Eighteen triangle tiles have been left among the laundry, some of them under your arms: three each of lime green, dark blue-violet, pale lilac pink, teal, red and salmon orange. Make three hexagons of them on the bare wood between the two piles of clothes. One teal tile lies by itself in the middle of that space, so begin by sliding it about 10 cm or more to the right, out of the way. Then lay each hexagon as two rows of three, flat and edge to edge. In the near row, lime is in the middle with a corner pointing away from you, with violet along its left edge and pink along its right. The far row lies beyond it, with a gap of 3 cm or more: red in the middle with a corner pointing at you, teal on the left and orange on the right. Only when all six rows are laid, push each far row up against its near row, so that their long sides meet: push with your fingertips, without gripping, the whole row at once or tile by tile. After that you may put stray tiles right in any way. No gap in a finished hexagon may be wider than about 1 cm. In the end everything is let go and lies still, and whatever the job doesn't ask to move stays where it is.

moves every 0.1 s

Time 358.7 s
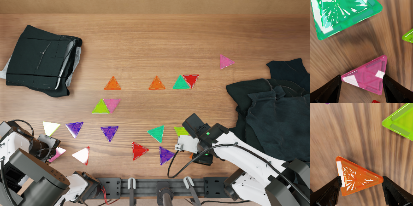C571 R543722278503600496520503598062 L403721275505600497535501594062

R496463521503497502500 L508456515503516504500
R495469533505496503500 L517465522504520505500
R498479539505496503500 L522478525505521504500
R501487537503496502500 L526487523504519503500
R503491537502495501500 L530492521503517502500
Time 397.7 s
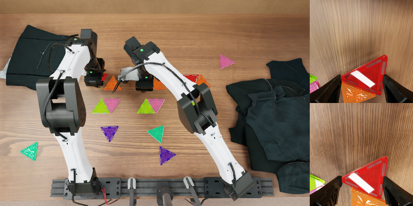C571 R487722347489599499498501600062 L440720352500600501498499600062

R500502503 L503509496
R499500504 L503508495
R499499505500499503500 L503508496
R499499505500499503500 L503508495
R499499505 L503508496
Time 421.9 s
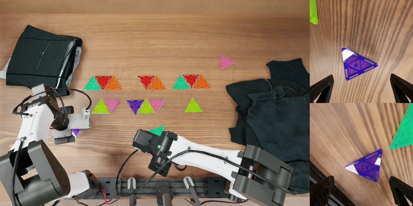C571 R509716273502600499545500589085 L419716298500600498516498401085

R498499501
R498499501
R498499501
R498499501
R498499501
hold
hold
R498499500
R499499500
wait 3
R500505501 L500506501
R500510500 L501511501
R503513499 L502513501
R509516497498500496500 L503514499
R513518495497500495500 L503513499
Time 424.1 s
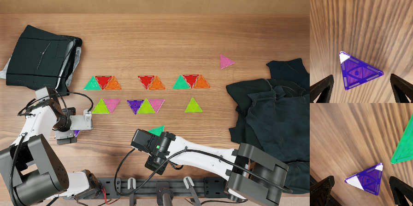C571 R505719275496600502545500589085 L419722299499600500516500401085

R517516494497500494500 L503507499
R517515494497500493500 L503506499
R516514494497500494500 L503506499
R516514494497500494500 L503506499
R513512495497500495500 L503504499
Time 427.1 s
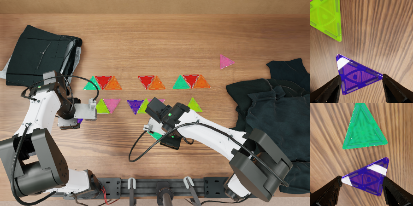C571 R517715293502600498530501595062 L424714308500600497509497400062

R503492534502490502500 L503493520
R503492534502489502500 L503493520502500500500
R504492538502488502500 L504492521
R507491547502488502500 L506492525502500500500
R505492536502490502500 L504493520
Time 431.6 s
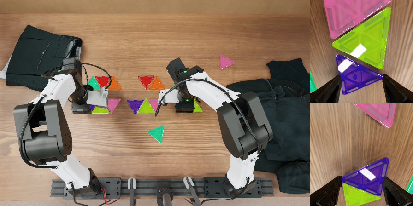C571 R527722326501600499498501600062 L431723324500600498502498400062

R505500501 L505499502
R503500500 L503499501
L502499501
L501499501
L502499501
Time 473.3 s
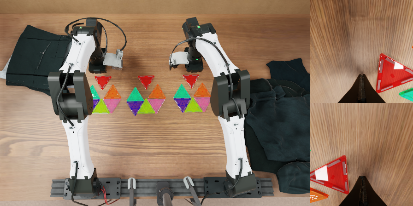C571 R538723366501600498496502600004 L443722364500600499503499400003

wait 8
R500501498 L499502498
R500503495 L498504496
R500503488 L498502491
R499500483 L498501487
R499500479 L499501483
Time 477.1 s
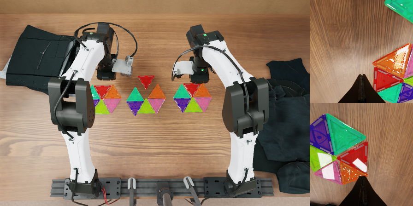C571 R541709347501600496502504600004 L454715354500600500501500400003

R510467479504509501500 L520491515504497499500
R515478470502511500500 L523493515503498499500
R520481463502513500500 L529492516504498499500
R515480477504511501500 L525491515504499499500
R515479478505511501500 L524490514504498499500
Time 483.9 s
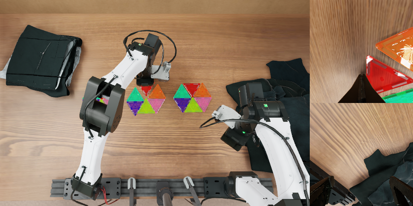C571 R568698291500600499561501579085 L489723353501600507503507400003

L503489500502500498500
L503482502
L503477503
L504473504502500498500
L506472510505500497500
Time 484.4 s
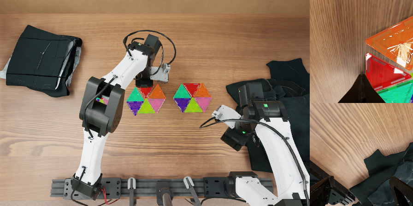C571 R568698291500600499561501579085 L488722351500600503503503400003

L506471513506500496500
L504471510504500497500
L503470510504500497500
L503471512505500497500
L502473511504500498500
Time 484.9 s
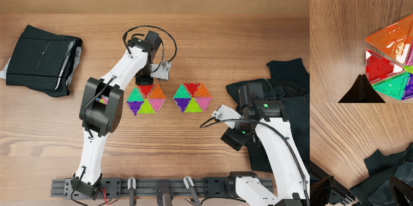C571 R568698291500600499561501579085 L489718350499600501503501400003

L501475511504500498500
L502479512505500497500
L502485510504500497500
L502486509504500498500
L502486509504500498500
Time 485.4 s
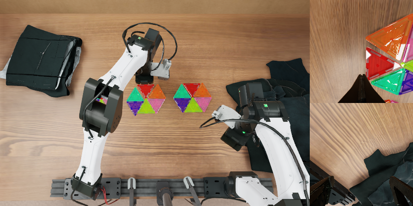C571 R568698291500600499561501579085 L489716351500600502503502400003

L502486510504500498500
L501489507504500498500
L501492504
L500494501
L500494501
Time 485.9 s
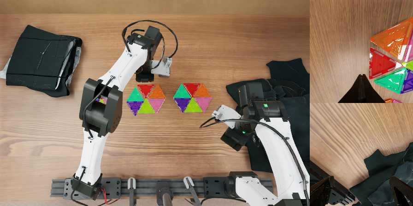C571 R568698291500600499561501579085 L490714352501600504503504400003

L500495501
L499497500
L499499500
hold
L499502499
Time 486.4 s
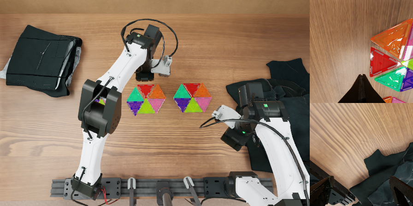C571 R568698291500600499561501579085 L490712353502600505503505400003

L499503499
L499503499
L499503499
L499503499
L499502499
L499502499
L499502499
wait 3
L497493497499492500500
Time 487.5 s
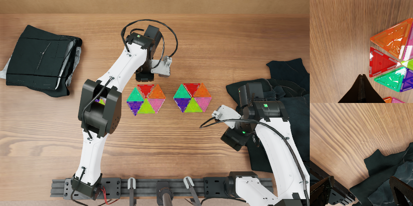C571 R568698291500600499561501579085 L490712352501600505503505400003

L495486493499484499500
L494487490499477499500
L492489488500473498500
L492495485499471498500
L491499485498470499500
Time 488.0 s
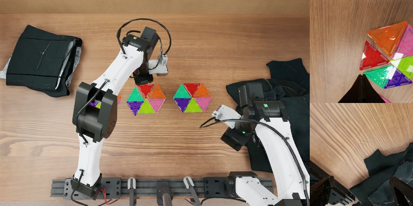C571 R568698291500600499561501579085 L487710348501600503524503403003

L491499486499469499500
L492498487500469499500
L492497487500469499500
L492496487500469499500
L491497487500469499500
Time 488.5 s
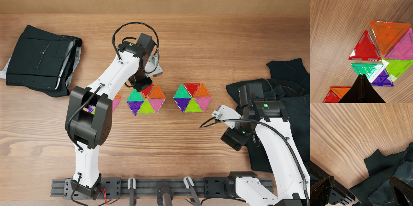C571 R568698291500600499561501579085 L483710341501600502559501419003

L491498487500469499500
L491498487499469499500
L491498487499469499500
L491499487500469499500
L491499487500469499500
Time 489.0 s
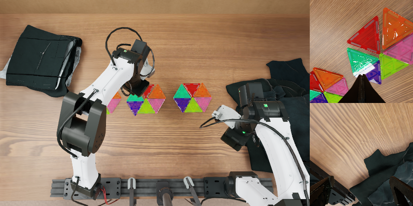C571 R568698291500600499561501579085 L479710335501600501583500444003

L491498486500469500500
L491499487499469500500
L491499487499469500500
L491500488500469500500
L491500487500469500500
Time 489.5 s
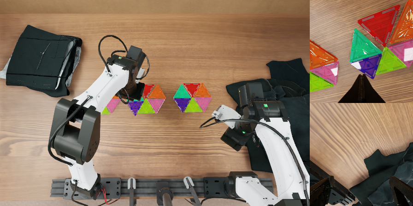C571 R568698291500600499561501579085 L476710329501600500597499476003

L491499487500469500500
L491499487500469500500
L491500487500469501500
L491500487499469501500
L490501487499469501500
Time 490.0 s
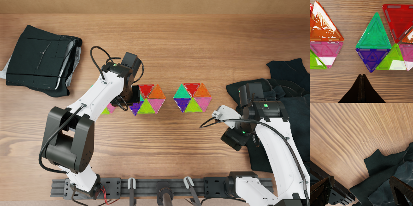C571 R568698291500600499561501579085 L472710323501600499599499510003

L490505488499469501500
L491509488500469501500
L493516491499472501500
L494518494499477501500
L496518496499481502500
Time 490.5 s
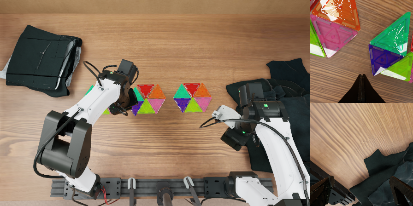C571 R568698291500600499561501579085 L470715319502600500592498540003

L496517496498484502500
L496516497498487502500
L497513497498491502500
L497514497497494502500
L497515497497495502500
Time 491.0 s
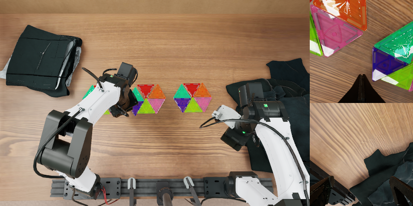C571 R568698291500600499561501579085 L470717319502600502587497549003

L497517497497496503500
L496519496496497503500
L496518496496497503500
L496515496496498503500
L496512496496498503500
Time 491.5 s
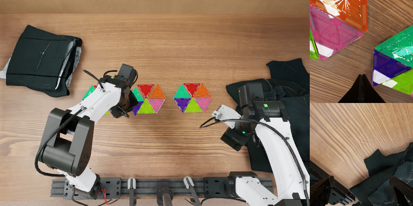C571 R568698291500600499561501579085 L470720319502600502586497550003

L496511496496498503500
L496511496496498503500
L496511497496498503500
L497508497497498502500
L498504499
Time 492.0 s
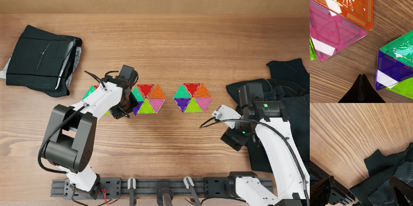C571 R568698291500600499561501579085 L470722318501600499586500551003

hold
hold
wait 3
L499500502
L498500503
L501501504
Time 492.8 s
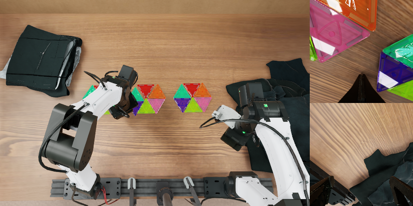C571 R568698291500600499561501579085 L469723318501600498585500553003

L505501506
L508500507
L511498509
L512498511
L512498512
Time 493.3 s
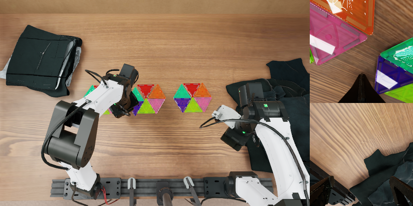C571 R568698291500600499561501579085 L470723319501600497584501554003

L513498513
L512498513
L510498511
L508498508
L507498505
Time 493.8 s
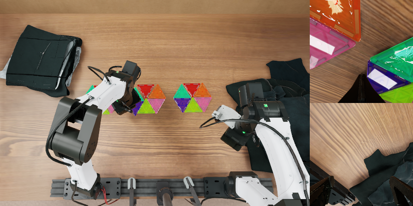C571 R568698291500600499561501579085 L471723322501600497584501554003

L506499504
L506499504
L506499504
L507495507503502500500
L507492510504501499500
L504484508504501499500
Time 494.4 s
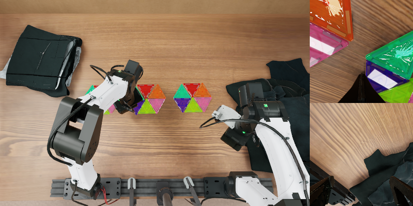C571 R568698291500600499561501579085 L473723324501600499585500553003

L500478505503500499500
L495470499501500500500
L492463495500500500500
L495467500504500499500
L498475506506501498500
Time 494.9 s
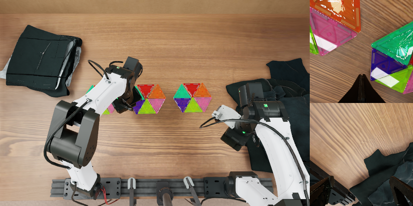C571 R568698291500600499561501579085 L472716321499600495585503553003

L498483505505500498500
L498487504504500499500
L498487504504500499500
L498487504504501499500
L498488504503501499500
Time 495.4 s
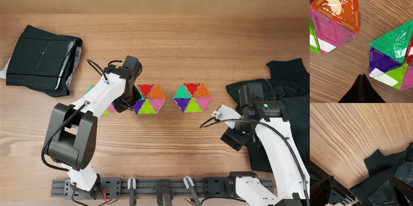C571 R568698291500600499561501579085 L472714322500600497585501553003

L498492503
L498496502
hold
hold
hold
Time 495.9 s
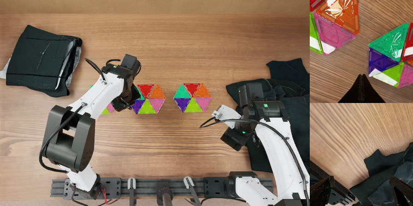C571 R568698291500600499561501579085 L472713322500600499585500552003

hold
L485490495500492500540
L471480489500484500540
L461480486501481500540
L460489481500481500540
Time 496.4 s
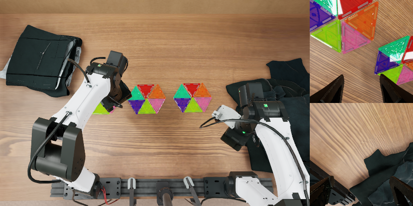C571 R568698291500600499561501579085 L463704321502600503578497563064

L460500476497482501531
L460505474495482501511
L461505475496482500500
L462504475496483500500
L462504475496483500500
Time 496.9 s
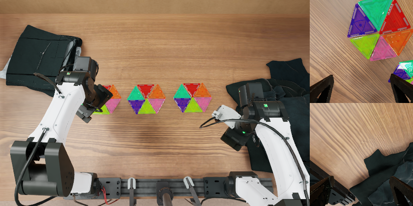C571 R568698291500600499561501579085 L446702315501600503563497578084

L463504476496484500500
L463504476496485500500
L463504476496485500500
L464504476496486499500
L464505475496487499500
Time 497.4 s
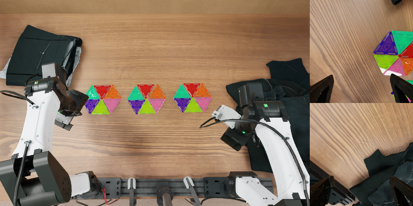C571 R568698291500600499561501579085 L427699308500600503539497592084

L465506476496487499500
L466508476496487498500
L467509477496488498500
L480509483496493498500
L484507486497493498500
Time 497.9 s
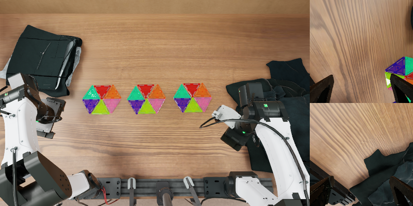C571 R568698291500600499561501579085 L412699301499600502521498598084

L485505488497493498500
L483504488497492498500
L485503491498493498500
L486502495498494498500
L490504497498496498500
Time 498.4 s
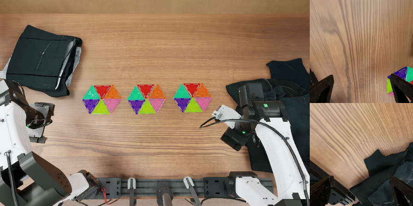C571 R568698291500600499561501579085 L405698297499600502511498599084

L492505498498495498500
L494507498497494497500
L493506498497492497500
L493506498498490497500
L493506497498489498500
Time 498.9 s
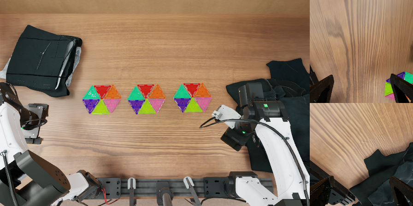C571 R568698291500600499561501579085 L401697295499600502503498600084

L495507498498491498500
L498507500498493498500
L499507501498495497500
L500507501498496497500
L500507501498497497500
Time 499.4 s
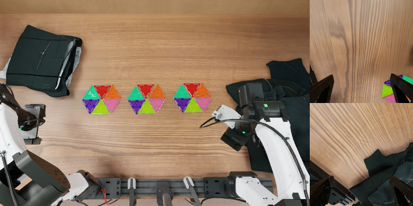C571 R568698291500600499561501579085 L400697295499600502498498600084

L501508501497498497500
L501506501498498498500
L501503501
hold
hold
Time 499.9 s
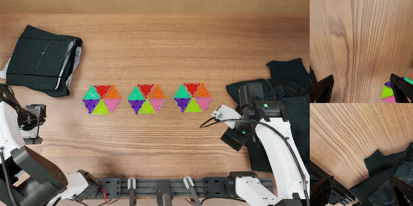C571 R568698291500600499561501579085 L400698295501600500496500600084

hold
R489503510500502500460
R478507520500504500460
R479507520500505500460
R477505525501507500461
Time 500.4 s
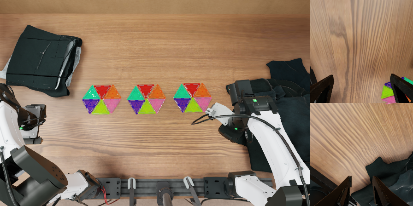C571 R564701294501600496562502578024 L400698295501600500495500600084

R473504530503507500473
R468506535502507500493
R477504525501507500500
R476504526502507500500
R472505530502507500500
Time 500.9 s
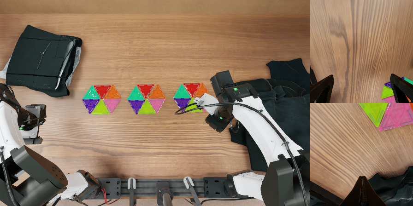C571 R554705304501600497567502574003 L400698295501600500495500600084

R466507535502507500500
R475505526502506500500
R475505526502506500500
R472505529502506500500
R466509535502506500500
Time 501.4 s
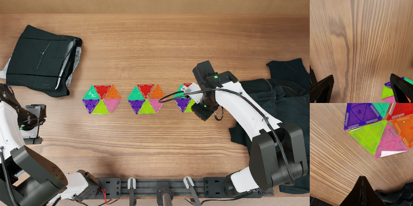C571 R543708314501600497571501570003 L400698295501600500495500600084

R475507525501505500500
R474507525502506500500
R471507529502506501500
R465509534502506500500
R473508525501505500500
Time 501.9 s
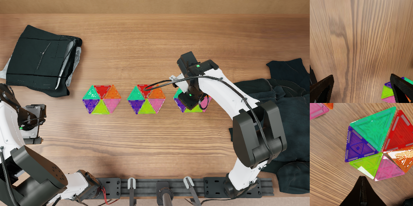C571 R534711324501600498575501566003 L400698295501600500495500600084

R473505524501505500500
R470502527501505500500
R464502532501505500500
R474504521500504500500
R474506520500505500500
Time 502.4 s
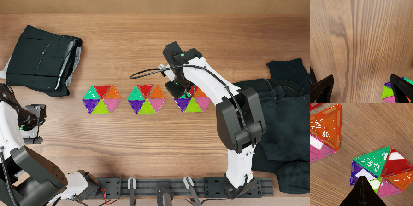C571 R523712335500600499579500561003 L400698295501600500495500600084

R474506521500505500500
R470507524500505500500
R477508515499504499500
R482512511500504499500
R486514509500504500500
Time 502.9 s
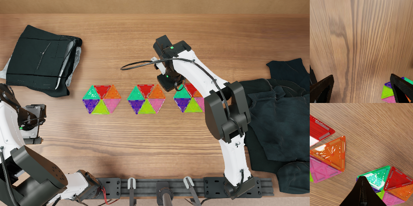C571 R516714342501600499583500556003 L400698295501600500495500600084

R487515508500504500500
R487515507500504499500
R488512506
R489512505
R492512504
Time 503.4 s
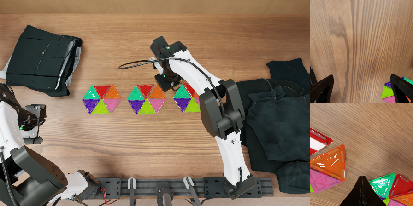C571 R514718344501600498585500553003 L400698295501600500495500600084

R493513504
R494514503
R494515501
R496514499
R496513498
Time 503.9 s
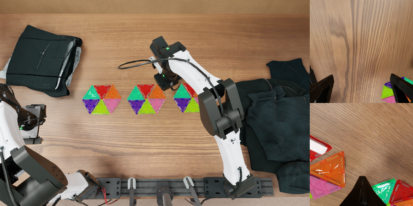C571 R513719345500600500585500553003 L400698295501600500495500600084

R496512497
R496512497
R496512497
R497512497
R498510497
R499506498
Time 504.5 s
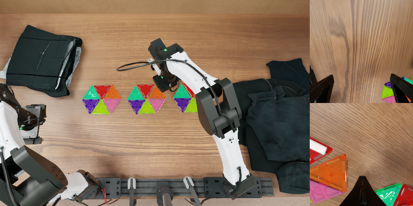C571 R512722344501600499585500553003 L400698295501600500495500600084

hold
hold
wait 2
R499502498
R496505496
R493504493
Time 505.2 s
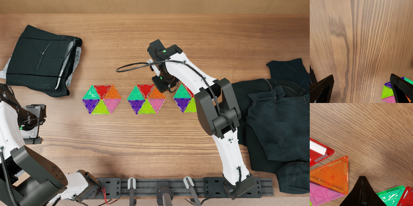C571 R511723344501600499585500553003 L400698295501600500495500600084

R491502491
R489501492
R489500494
R493499498
R498499501
